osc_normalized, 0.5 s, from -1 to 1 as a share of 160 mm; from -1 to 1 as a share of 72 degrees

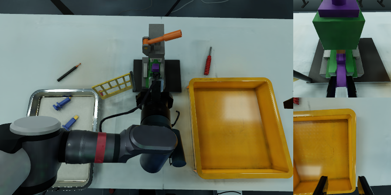R 249 -394 204, 6 -4 -100, -3 -100 4, 48. L 332 -14 61, 84 1 -54, 1 -100 -1, 14. Camera 139 14 612, 29 0 -96, 1 -100 1

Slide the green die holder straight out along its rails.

[0.000, 0.000, 0.000, 0.000, 0.000, 0.000, -1.00, -0.029, 0.004, -0.002, -0.005, -0.002, -0.001, -0.85]
